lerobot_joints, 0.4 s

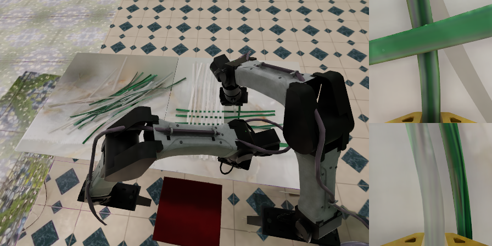R joints 33 129 101 -56 21 33, 413 -111 28, 27 -23 -93, -5 -97 23, 10. L joints -70 127 96 -51 -7 -56, 179 -109 13, 18 -8 -98, -24 -97 4, 9. Camera -17 -9 619, 46 14 -88, 15 -99 -7
{"right_j1.pos": 32.7, "right_j2.pos": 128.8, "right_j3.pos": 100.9, "right_j4.pos": -55.8, "right_j5.pos": 20.6, "right_j6.pos": 32.8, "right_grip.pos": 10, "left_j1.pos": -69.8, "left_j2.pos": 127.2, "left_j3.pos": 96.5, "left_j4.pos": -51.2, "left_j5.pos": -7.3, "left_j6.pos": -55.7, "left_grip.pos": 9}

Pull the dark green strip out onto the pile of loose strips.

{"right_j1.pos": 32.7, "right_j2.pos": 128.8, "right_j3.pos": 100.9, "right_j4.pos": -55.8, "right_j5.pos": 20.6, "right_j6.pos": 32.8, "right_grip.pos": 4, "left_j1.pos": -72.2, "left_j2.pos": 124.5, "left_j3.pos": 92.7, "left_j4.pos": -49.2, "left_j5.pos": -6.4, "left_j6.pos": -52.7, "left_grip.pos": 2}
